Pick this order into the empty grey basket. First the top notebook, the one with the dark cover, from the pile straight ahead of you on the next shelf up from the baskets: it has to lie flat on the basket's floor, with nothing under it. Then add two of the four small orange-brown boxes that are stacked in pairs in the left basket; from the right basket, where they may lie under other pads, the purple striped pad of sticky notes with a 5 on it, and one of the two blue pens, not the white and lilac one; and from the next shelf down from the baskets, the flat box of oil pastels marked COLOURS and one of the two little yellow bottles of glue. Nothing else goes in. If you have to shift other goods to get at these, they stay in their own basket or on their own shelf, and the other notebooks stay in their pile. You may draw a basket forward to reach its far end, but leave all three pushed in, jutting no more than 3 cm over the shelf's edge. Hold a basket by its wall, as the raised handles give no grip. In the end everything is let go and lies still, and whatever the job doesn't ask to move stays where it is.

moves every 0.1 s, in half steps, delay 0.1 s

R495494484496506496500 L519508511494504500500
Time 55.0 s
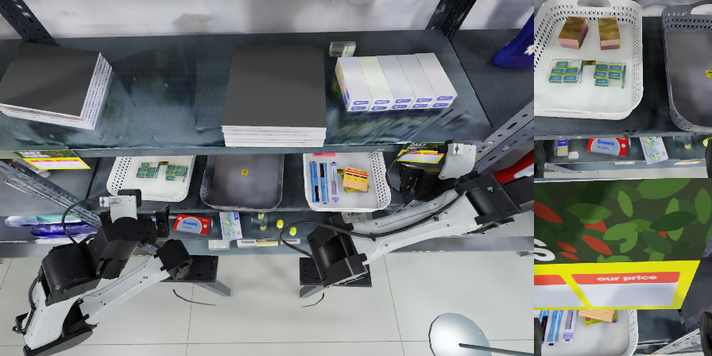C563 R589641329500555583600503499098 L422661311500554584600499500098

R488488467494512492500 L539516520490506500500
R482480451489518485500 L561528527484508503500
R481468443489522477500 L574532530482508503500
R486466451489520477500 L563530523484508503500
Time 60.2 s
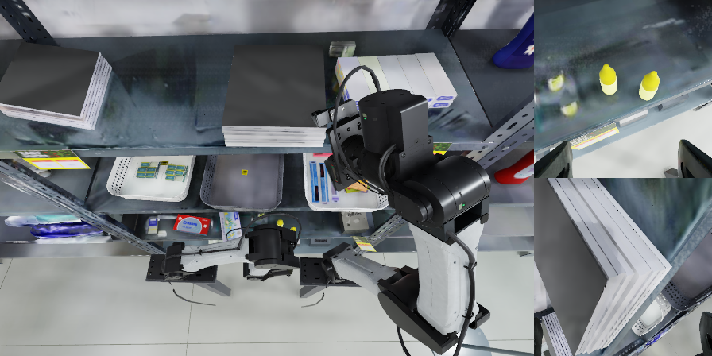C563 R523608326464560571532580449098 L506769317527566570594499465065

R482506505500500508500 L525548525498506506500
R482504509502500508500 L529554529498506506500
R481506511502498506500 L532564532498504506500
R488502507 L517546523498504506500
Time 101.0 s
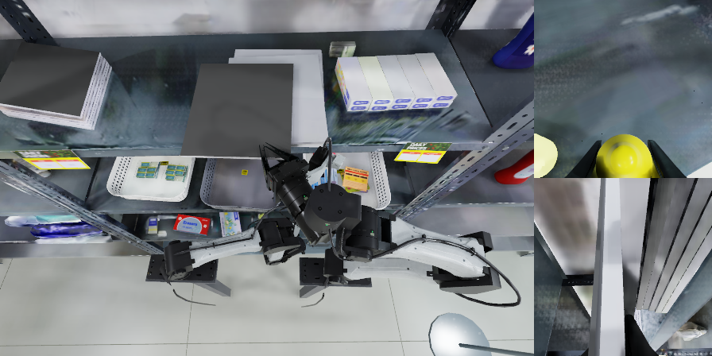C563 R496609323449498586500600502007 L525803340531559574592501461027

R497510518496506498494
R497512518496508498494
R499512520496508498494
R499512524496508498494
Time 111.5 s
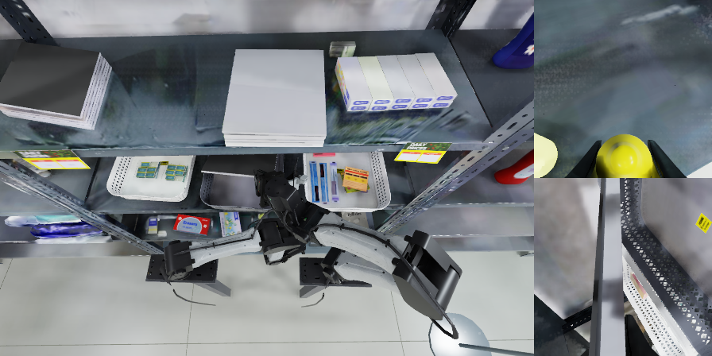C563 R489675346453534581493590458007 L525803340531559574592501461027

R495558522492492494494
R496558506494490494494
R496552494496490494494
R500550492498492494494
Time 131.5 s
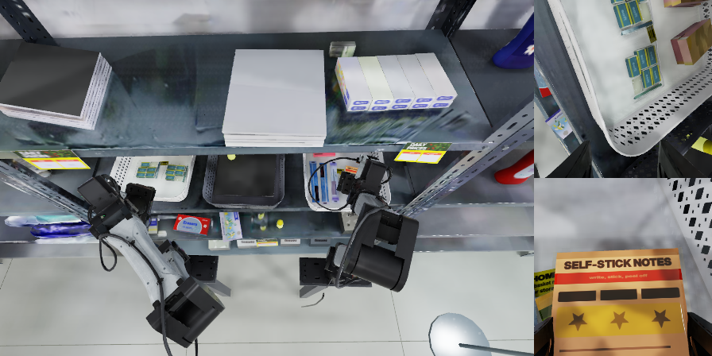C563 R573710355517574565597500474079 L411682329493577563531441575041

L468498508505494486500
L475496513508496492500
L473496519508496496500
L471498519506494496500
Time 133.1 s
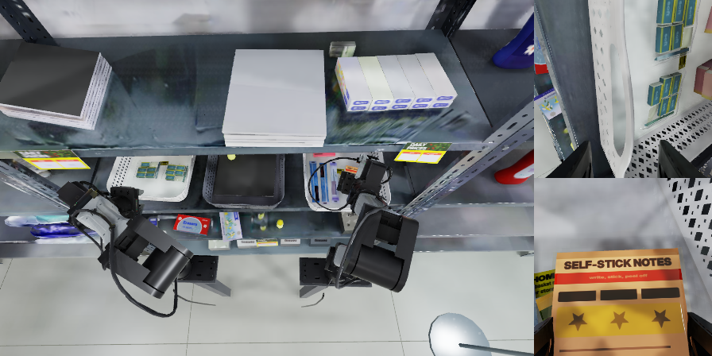C563 R573710355517574565597500474079 L399693332507581558504441581041

L492480508506498506500
L492482508506498506500
L492482508506498506500
L492482506506498506500
L494482506506500506500
L494482506506500506500
L494482506504500506500
L494482506504500506500
L494482506504500506500
L494480506504498506500
L494480506506500508500
L494480506506500508500
L494480506504500508500
L494480506504500508500
L494480506504500506500
L494480506506498506500
L494480506506500508500
L494480506506500508500
L494480506504500506500
L494480506504500508500
L494480506506500508500
R500488500506500498490 L495498512502500508500
R502474500512500495490 L495516516498500508500
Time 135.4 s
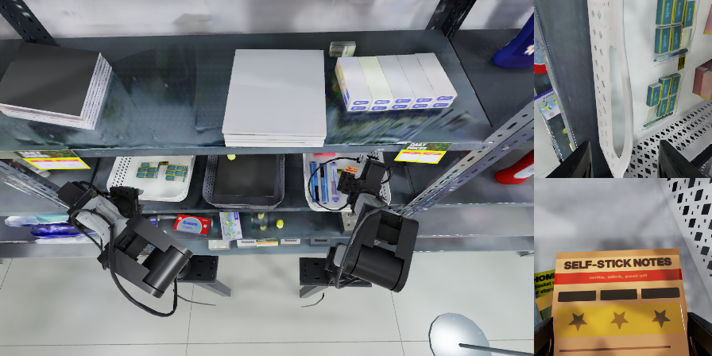C563 R573709355517574565597500474079 L399693332507580559504441580041

R498464506516498495490 L499536516492498504500
R494466508514498497490 L509552512488498501500
R489476525512496497490 L508552508486496501500
R486478543510494500490 L508548508486496503500
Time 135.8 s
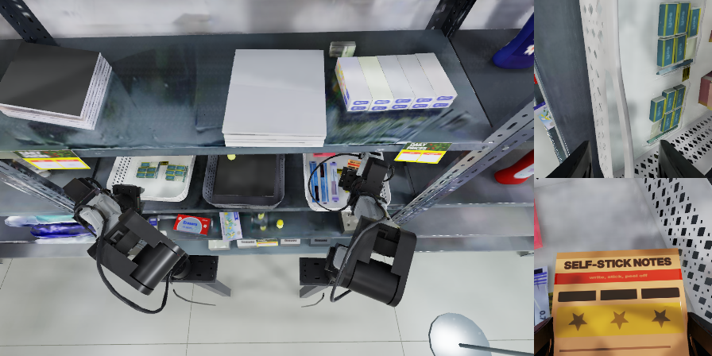C563 R573703357519568571597499475079 L397698335505581558506442581041

R491486563508494500490 L506530502490496502473
R496498574 L506514498494496502473
R497524568496496502490 L502504498496498504488
R499542558492498502490
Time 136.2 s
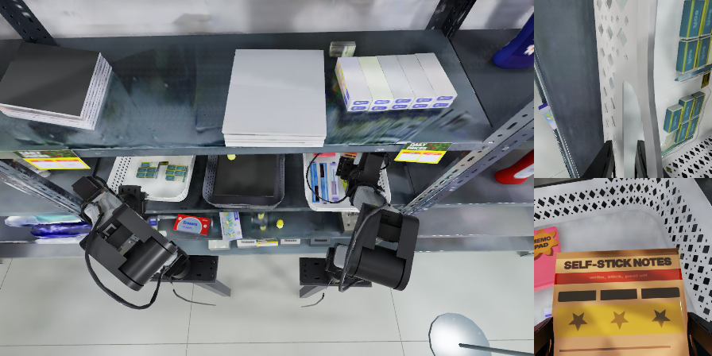C563 R571699368516563576598499480079 L398703336505584554504446584015

R504554540492498502490 L501500484
R503560526492500502490 L500500468
R505556514492500502490 L502500456
R502552510492500502490 L499500448498500506500
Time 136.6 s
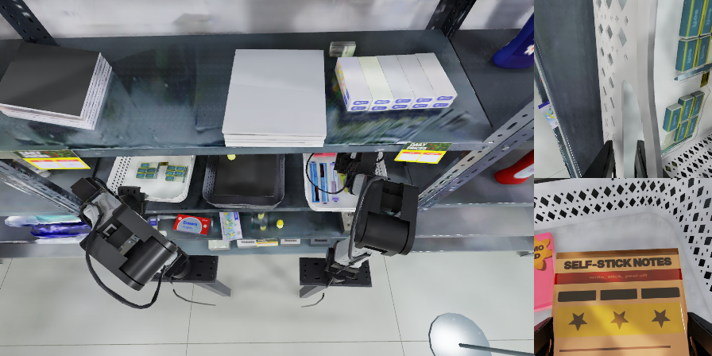C563 R571705375515565574598499481079 L398703336506584554504445584015

R502544510494500502490 L501502448498502506500
R502540510 L502502450498504506500
R500530504 L502504462498504508500
R500522500 L502504466498504508500
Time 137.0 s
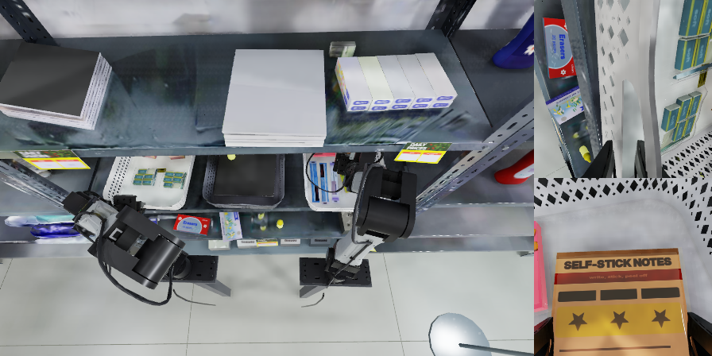C563 R572711376514567572598499481079 L397703328506583555502444583015

R500516500 L506504466496502508500
R500516500 L504504466494502508500
R500516500 L505504470494502506500
R500516500 L503506472494502506500
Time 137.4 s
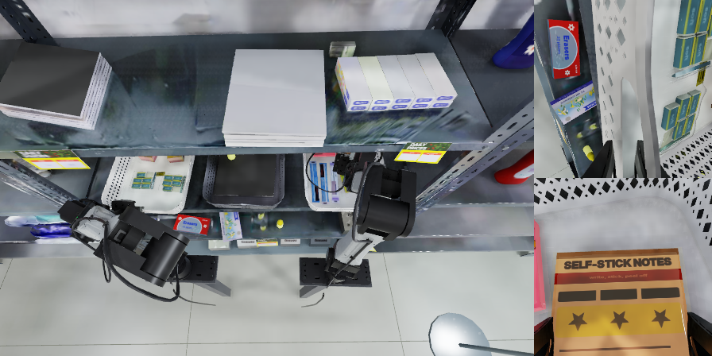C563 R572711376514567572598499481079 L397702324506583556503444583015

R500516500 L503506472494502506500
R500514498 L503506470494502506500
R500508500 L503506470494500506500
L503506476492500506500
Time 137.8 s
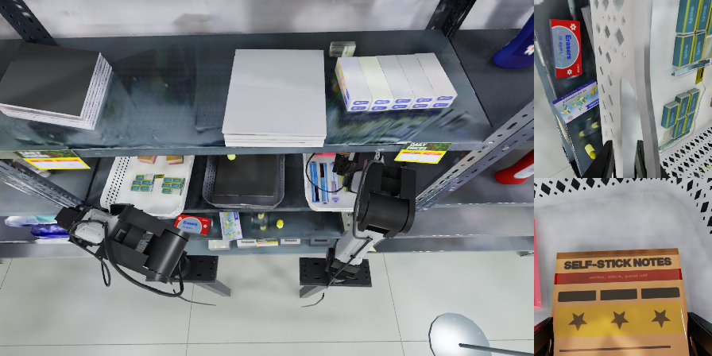C563 R572713376514568572598499481079 L397702322506582557504443582015

L503506482492500506500
L503508484492500506500
L503508484492500506500
L505508484492500504500
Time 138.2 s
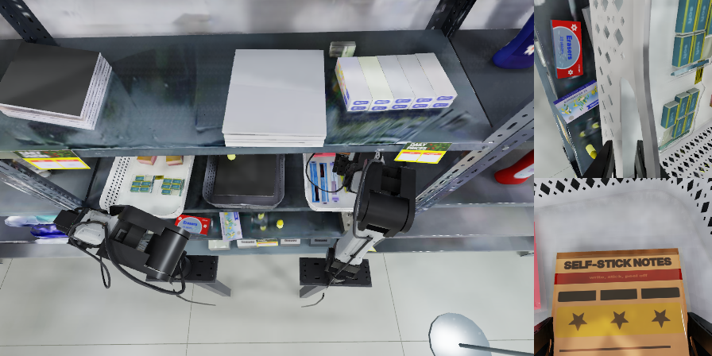C563 R572713377514568572598499481079 L397702321506582557504442582015

L505508484492500504500
L505508484492500504500
L505508486492500504500
L505508486492500504500
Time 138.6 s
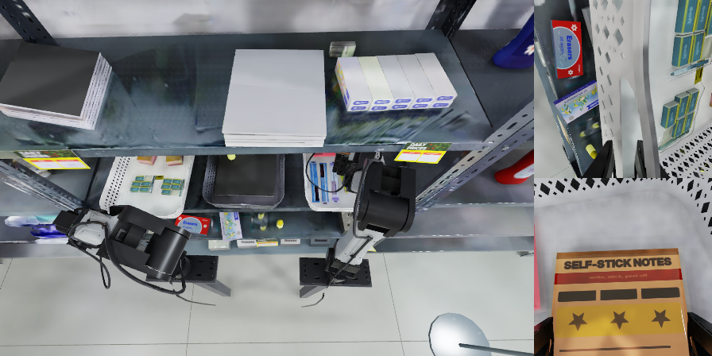C563 R572713377514568572598499481079 L396702321506582557504442582015

L505508486490500504500
L505508486490500504500
L505508486492500504500
L505508486492500504500
L505508486490500504500
L505508486490500504500
L505508486492500504500
L505508486492500504500
L505508486492500504500
L505508486490500504500
L505508486490500504500
L503508486492500504500
L503508488492500504500
L503508488492500504500
L505508486492500504500
L505508486492500504500
L503508488492500504500
L503508488492500504500
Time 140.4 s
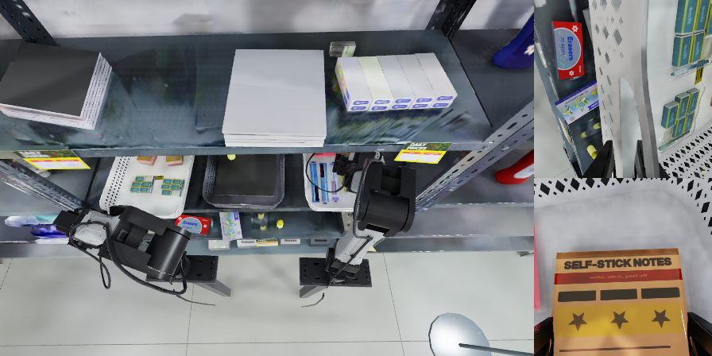C563 R572713377514568572598499481079 L397702321505582557505443582015

L503508488492500504500
R500500498500500500514 L505508488492500502500
R500500498500500500512 L505508488492500502500
R500500498500500500510 L503508488492500504500
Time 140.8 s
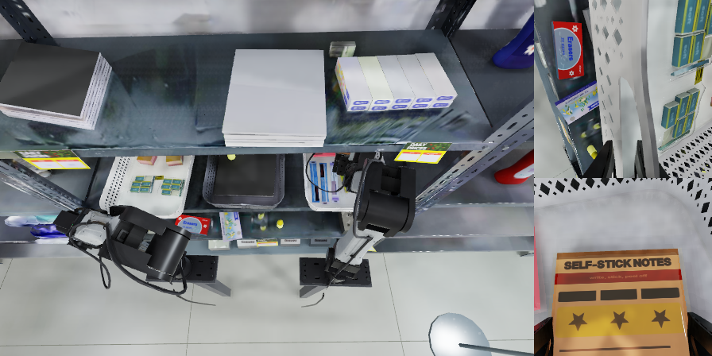C563 R572713377514568572598500481085 L397702321505582557505443582015

L503508488492500504500
L503508488492500504500
L505508488492500502500
L505508488492500502500
L503508488492500504500
R497482488 L503508488492500504500
R495464478 L503508488492500504500
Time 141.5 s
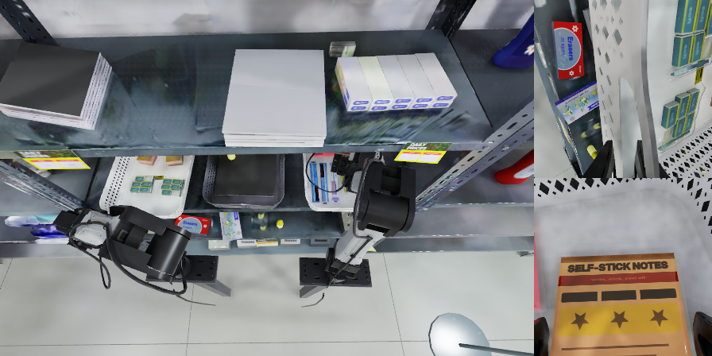C563 R572713376514568572598500481090 L397702321505582557505443582015

R488440469508498498500 L505508488492500502500
R486422467514498495500 L505508488492500502500
R478430459522494491500 L503508488492500504500
R472440453525490487500 L503508488492500504500
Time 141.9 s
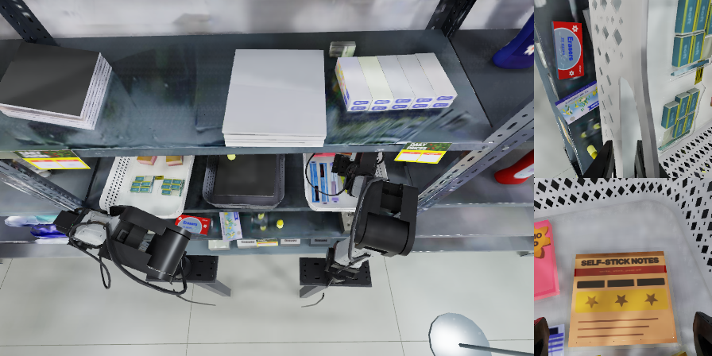C563 R571706373515567573598500481090 L397702321505582557505443582015

R481462445522480491505 L505508488492500502500
R493474446516474493505 L505508488492500502500
R500484456510474496500 L503508488492500504500
R498488466504474498500 L503508488492500504500
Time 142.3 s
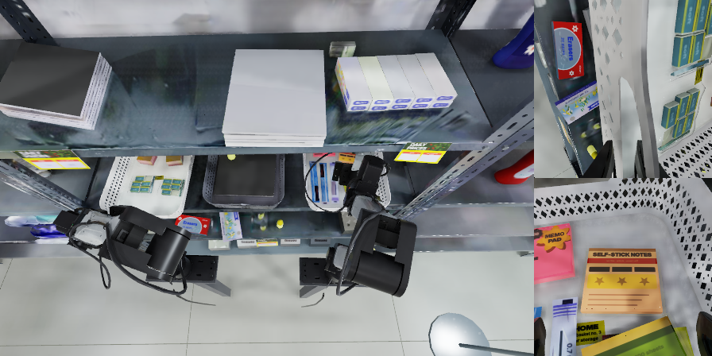C563 R569699363513557581599498486094 L397702321505582557505443582015

R497494472498474500500 L503508488492500504500
R499496476498476500500 L505508488492500502500
R499490484502478500500 L505508488492500502500
R498482492504482498500 L503508488492500502500
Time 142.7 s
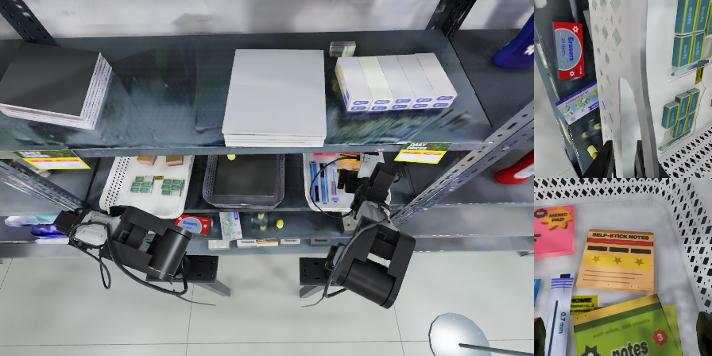C563 R571700358505559580600500494094 L397702320505582557505443582015

R498480494504484498500 L504508490492500502500
R502476496504486498500 L504508490492500502500
R508474498504486496500 L504508490492500502500
R508472500506488496500 L504508490492500502500
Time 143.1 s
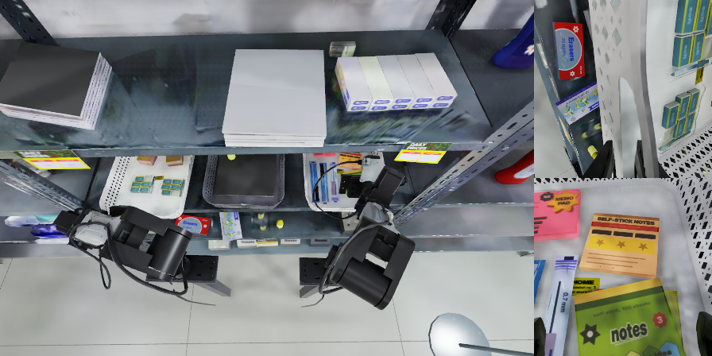C563 R571702355499562578600502499094 L397702320505582557505443582015

R504472506508488494500 L504508490492500502500
R502474508508490496500 L504508490494500502500
R502474508508492496500 L504508492
R502476508508496496500 L504508494
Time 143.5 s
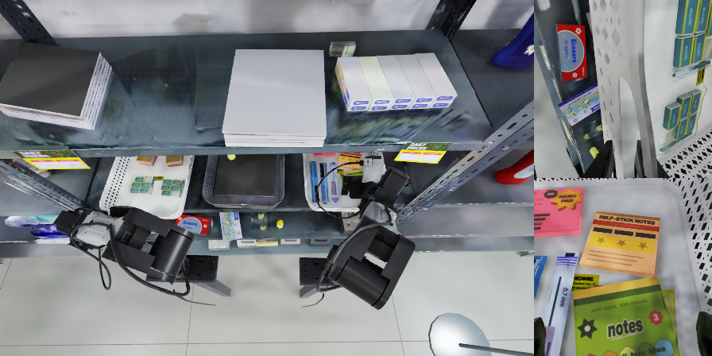C563 R572701354497562578600502502094 L397702320503583556506444583015

R502478508506496496500 L502508494
R502478506506496496500 L502508494
R502478508506496496500 L504508494
R502478508506496496500 L504508494
R502478508506496496500 L502508494
R502478508506496496500 L502508494
R502478508506496498500 L504508494
R502478508506498498500 L504508494
R502478508506498496500 L502508494
R502478508506498496500 L502508494
R502478508506498496500 L504508494
R504478506506498496500 L504508494
R504478506506498496500 L502508494
R502478508506498496500 L504508494
R502480506506498496500 L504508494
R502480508506498496500 L502508494
R502480506506498496500 L502508494
R502480506506498496500 L502508494
R502480506506498496500 L504508494
R502480506506498496500 L504508494
R502480506506498496500 L502508494
R502484506504498498500 L502508494
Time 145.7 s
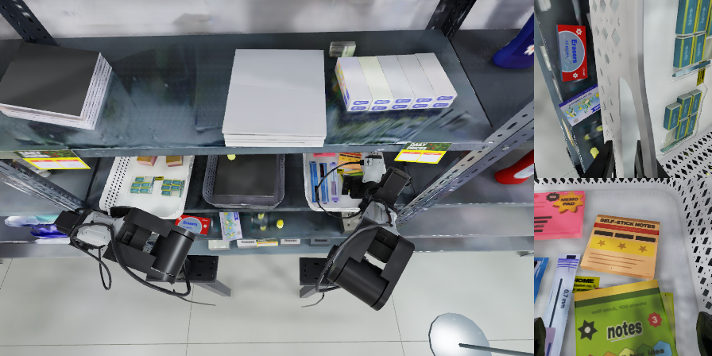C563 R572700354497561579600501503094 L397702320503583556506444583015

R502488506 L502508494
R500492504 L502508494
R500496502 L502508494
L502508494
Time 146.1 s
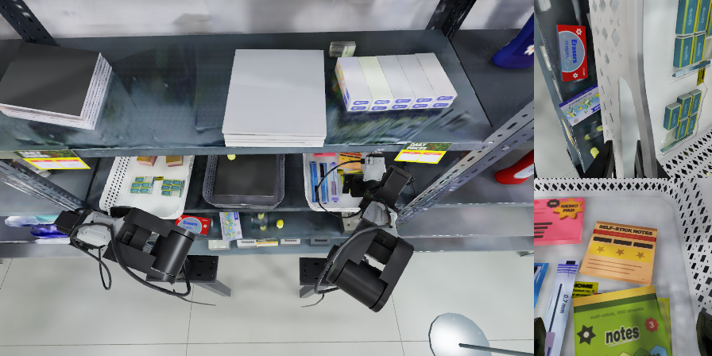C563 R572699355497560580600500503094 L397702320503583556506444583015

R498496502 L504508494
R500508498496498500500 L504508494
R500518496488498499500 L502508494
R500526494484498499500 L502508494
R504534494480500497500 L502506494
R504540494478500497500 L504508494
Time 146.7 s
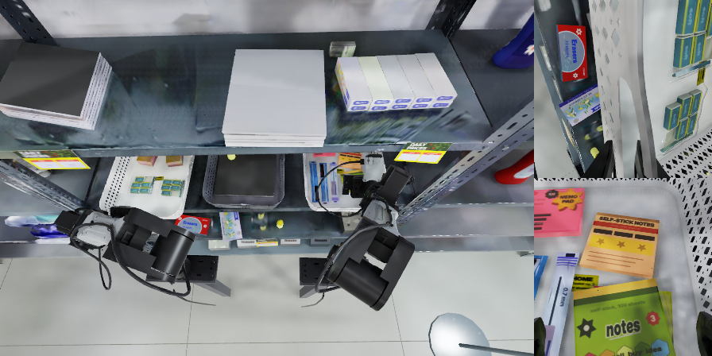C563 R572700354497564577600501503094 L397702320503583556506444583015

R504540494476500497500 L502508494
R504528496484500497500 L502508494
R504526496486500497500 L502508494
R504526496486500497500 L502508494
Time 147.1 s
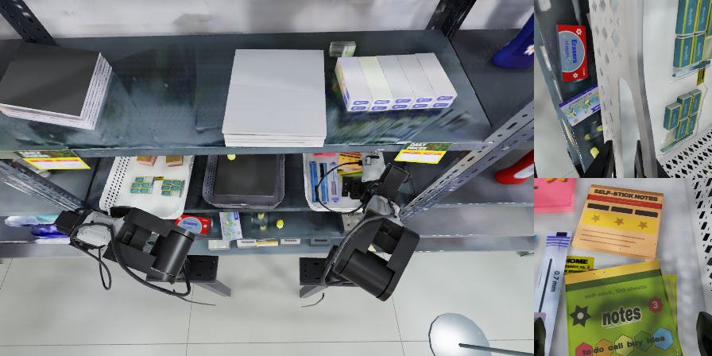C563 R572705353497571571600501503094 L397702320503583556506444583015

R502530494484498499500 L502508494
R500528498488498499500 L502508494
R500524504492498498500 L502508494
R500524508494500498500 L502508494
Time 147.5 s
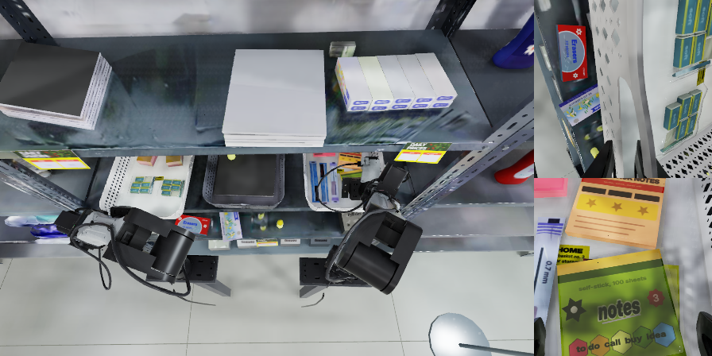C563 R573708352497575566600501503094 L397702320503583556506444583015

R500520510 L502508494
R500514506 L502508494
R500512502 L504508494
R502510502 L502506494
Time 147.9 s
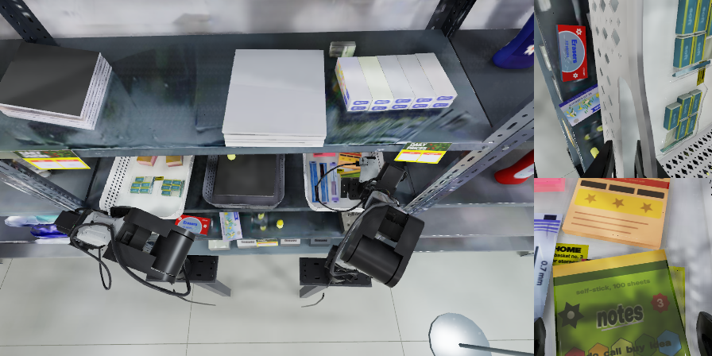C563 R572710353497575566600500504094 L397702320503583556506444583015

R500510502 L502508494
R500508502496500500460 L502508494
R500508502498500500460 L502508494
R500508502498500500460 L502508494
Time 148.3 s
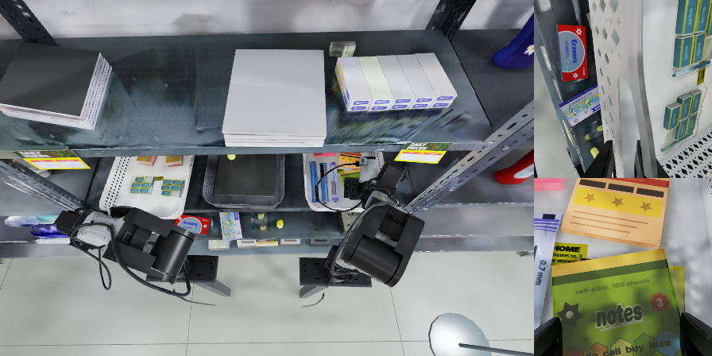C563 R573710353497575566600500504065 L397702320503583556506444583015

R500508502498500500460 L502508494
R500510502496500500460 L502508494
R500508502498500500476 L502508494
R500508502498500500494 L502508494
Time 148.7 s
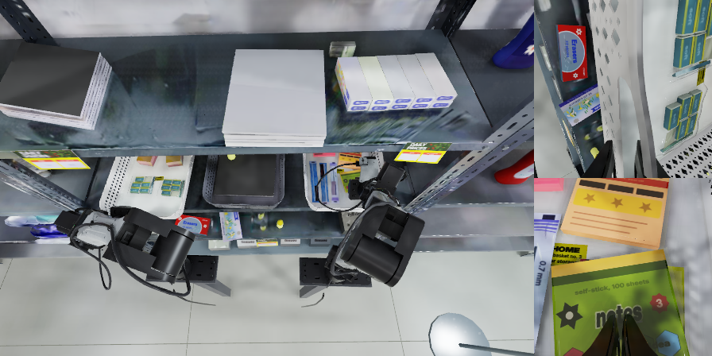C563 R573710353497575566600500504003 L397702320503583556506444583015

R500508502 L504508494
R500508502 L502508494
R500508502 L502508494
R500508502 L502508494
R500508502 L502508494
R500506500 L502508494
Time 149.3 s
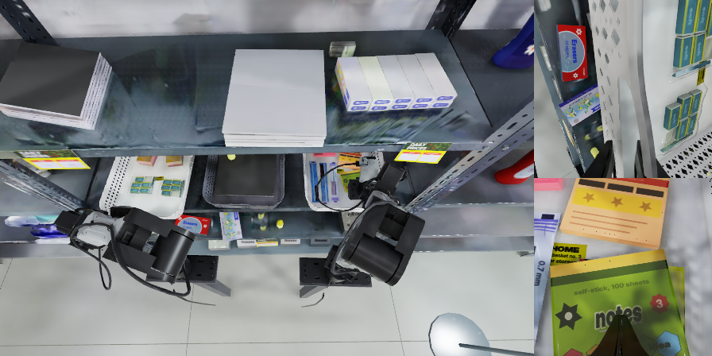C563 R573710354497575566600500504000 L397702320503583556506444583015

R498506498 L502506494
R498506498 L502506494
R498506498 L502508494
R498506498 L502508494
R500506498 L502508494
R498506498 L502506494
R500506496 L502508494
R498506496 L502508494
R500506496 L502506494
R498506496 L502508494
R498506496 L502508494
R498506496 L502508494
R500506496 L502506494
R500506496 L502506494
R500506496 L502508494
R498506496 L502506494
R498506496 L502508494
R498506496 L502508494
R500506496 L502506494
R500506496 L502506494
R498506496 L502508494
R498506496 L502508494
R498494498 L502508494
R494484500 L502506494
R496484502498500500540 L502506494
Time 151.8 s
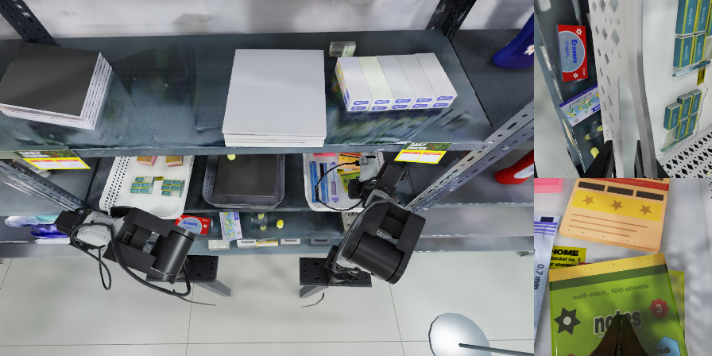C563 R573710354497576565600500505000 L397702320503583556506444583015

R498486502500500500540 L502506494
R500486502502502500540 L502506494
R502486502504502500540 L502506494
R502486502504502500540 L502506494
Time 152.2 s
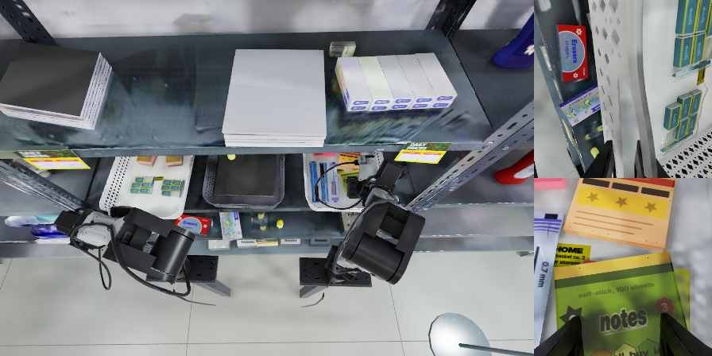C563 R572710354497577564600500505059 L397702320503583556506444583015

R502486502504502500523 L502506494
R502486502504502500508 L502506496
R502486502 L502506494
R502488502 L502506494
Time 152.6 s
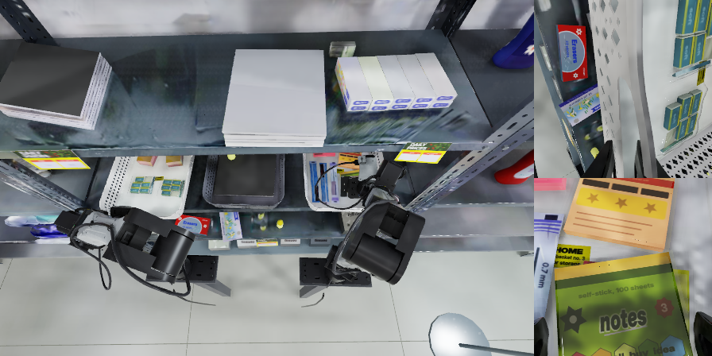C563 R572710354497577564600500505091 L397702320503583556506444583015

R500492502 L502506496
R500496500 L502508494
R500502500 L502506494
R500508500 L502506494
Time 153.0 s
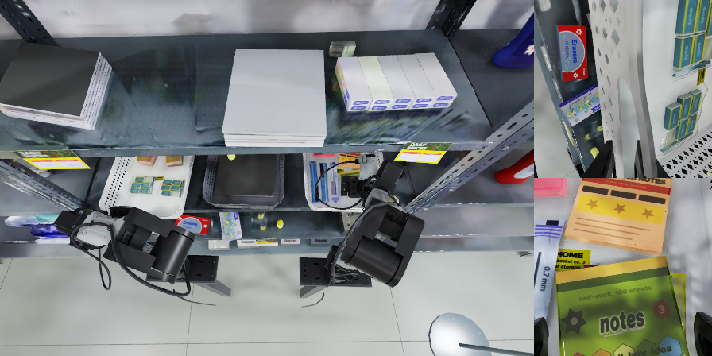C563 R572709354497576565600500504091 L397702320503583556506444583015

R500512500 L502506496
R500520498 L502506494
R496530494 L502506494
R493534488494500504500 L502506494
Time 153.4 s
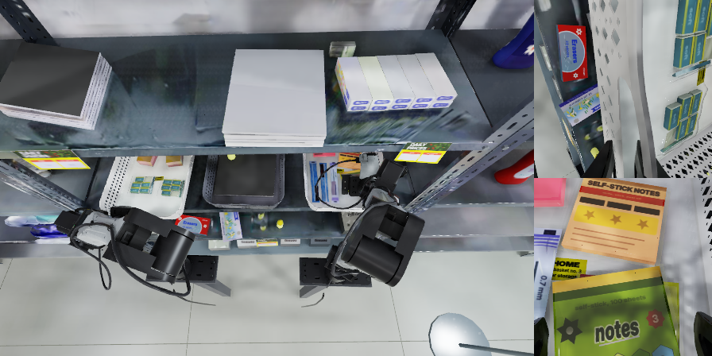C563 R573708356499574567600498504091 L397702320503583556506444583015

R491532484492500504500 L502506496
R491526484492500504500 L502506496
R493524486494500502500 L502506494
R493524486494500502500 L502506494
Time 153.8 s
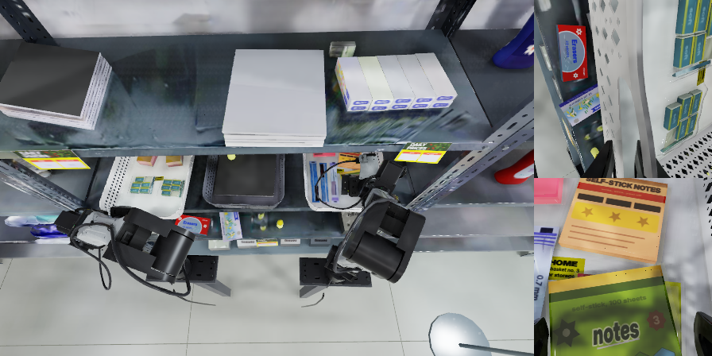C563 R573709356498574567600498504091 L397702320503583556506444583015

R493524486494500502500 L502506496
R491524486494500504500 L502508496
R491524486494500504460 L502506494
R493520488494500502460 L504506494
R496516490496500502460 L502506496
R496516490496500502460 L502506496
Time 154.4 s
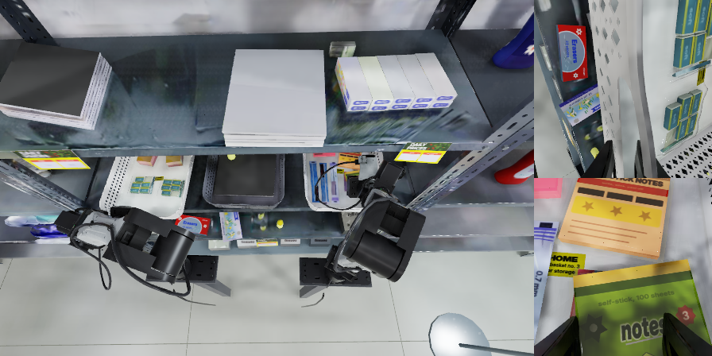C563 R573710355498575566600499504046 L397702320503583556506444583015

R496516490496500502460 L502506494
R496516490494500502479 L502508494
R496516490 L502506496
R496514490 L502506494
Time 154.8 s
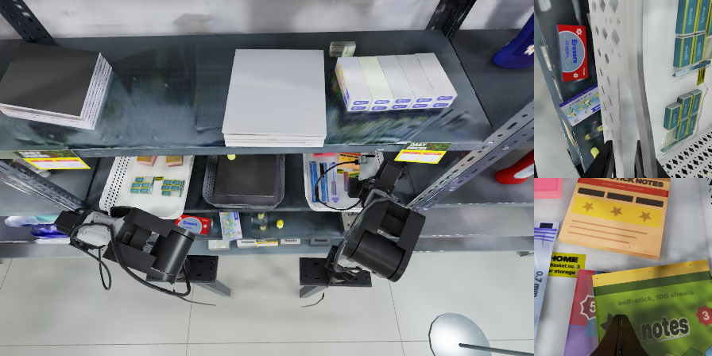C563 R573710356498575566600499504000 L397702320503583556506444583015

R496514490 L502506494
R496514490 L502506496
R496514492 L502506496
R496514492 L502506494
R496514492 L502506494
R496514492 L502506496
R496514492 L502506496
R496514492 L502506494
R496514492 L502506496
R496514492 L502506496
R486512493 L502506494
R476508493 L502506494
R468510492 L502506496
R463510490 L502506496
R463510488 L502506496
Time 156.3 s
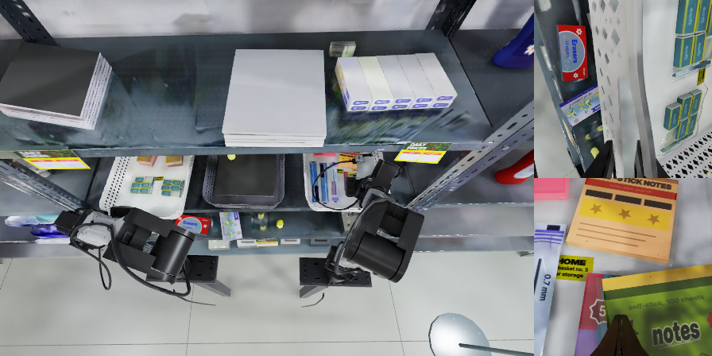C563 R571710356499575566600498504000 L397702320503583556506444583015

R463510488 L502506494
R473510487 L502506496
R486504491 L502506496
R496494500 L502506494
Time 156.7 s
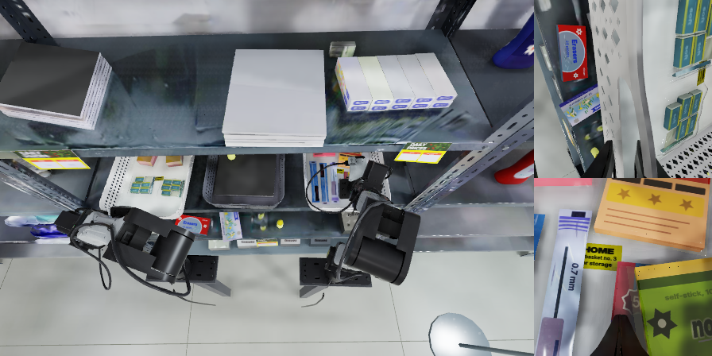C563 R565712355497577564600499505000 L397702320503583556506444583015

R496494500 L502506496
R498474498508500500500 L502506496
R498456496514498501500 L502506496
R504438500522498501500 L502506496
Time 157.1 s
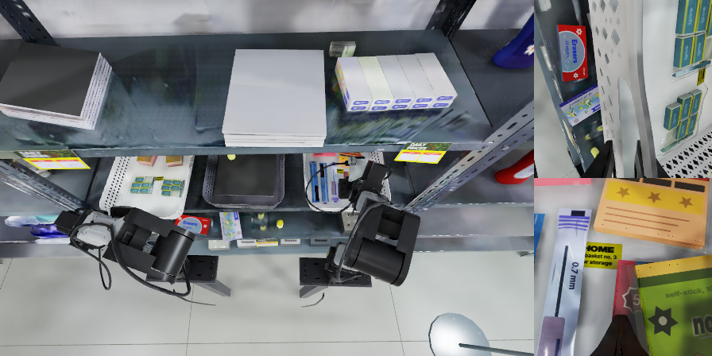C563 R565712354498577564600500504000 L397702320503583556506444583015

R510428509528496501500 L502506496
R523438511528496501540 L502506496
R531448513526492503540 L502506496
R531454514526490501540 L502506496
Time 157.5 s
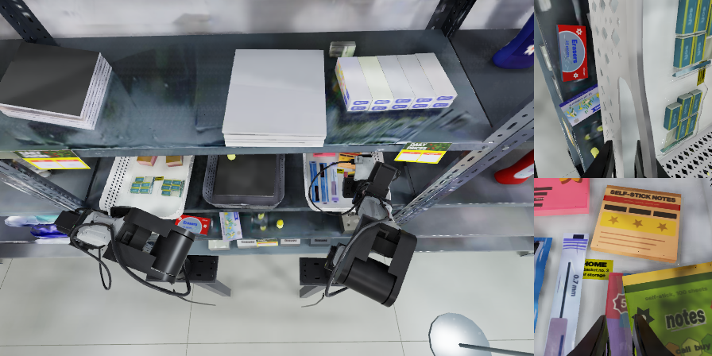C563 R568705354498571571600501502028 L397702320503583556506444583015

R527452519528488499540 L502506494
R513460519520488497540 L502506496
R503470516514490497524 L502506496
R501472516512492497509 L502506496
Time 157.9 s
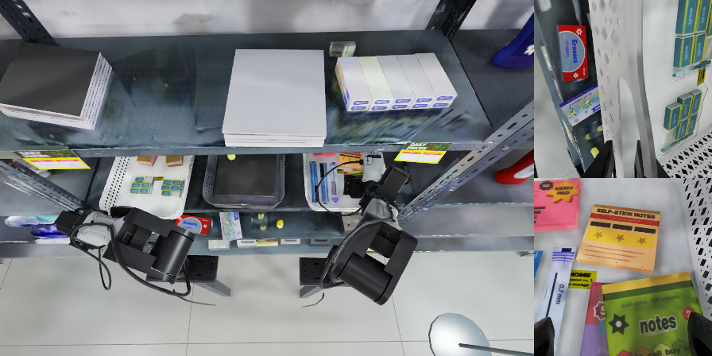C563 R572702354496565576600502503087 L397702320503583556506444583015

R505472514512494495500 L502506496
R505472514512494495500 L502506496
R507474514510494496500 L502506496
R507474514510494496500 L502506496
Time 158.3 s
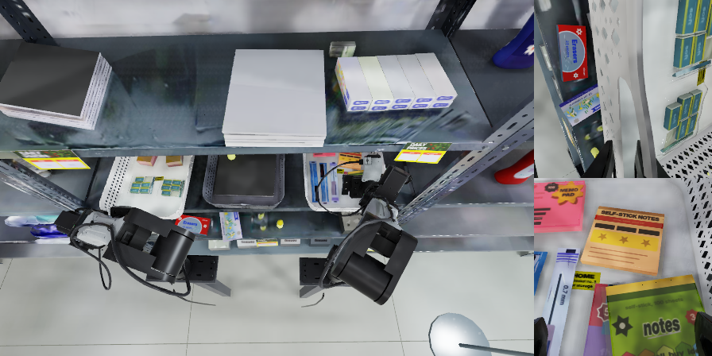C563 R572702355495564576600502504092 L397702320503583556506444583015

R507474514510496496500 L502506496
R507472514510496496500 L502506494
R507472514510496496500 L502506496
R507472514510496496500 L502506496
R509472514510496496500 L502506496
R509472514510496496500 L502506496
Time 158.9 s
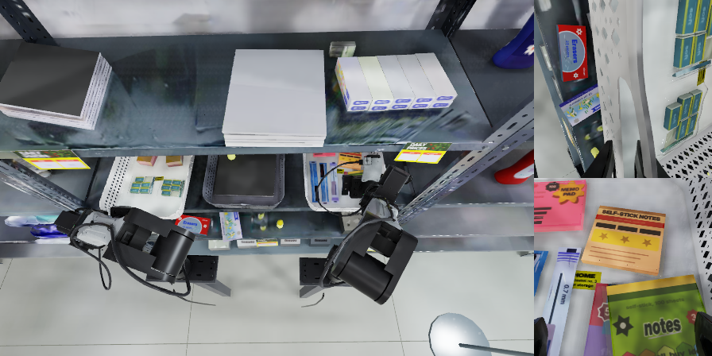C563 R571702355495564576600502505092 L397702320503583556506444583015

R509472514510496496500 L502506496
R507474514510498496500 L502506496
R507474514510498496500 L502506496
R509474514510498496500 L502506496
